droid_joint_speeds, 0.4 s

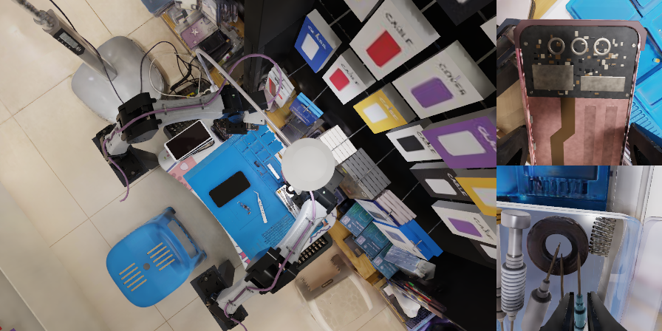R joints 15 139 114 -67 -6 -81, 437 -176 33, -5 8 -100, 99 11 -4, 8. L joints -20 125 98 -59 2 16, 404 158 68, 5 -5 -100, -59 -81 1, 67. Camera 306 -35 1195, 3 4 -100, 82 -58 0

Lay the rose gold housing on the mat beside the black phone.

[0.00, -0.02, -0.03, 0.01, 0.00, 0.00, 0.88, 0.00, 0.00, 0.00, 0.00, 0.00, 0.00, 0.30]
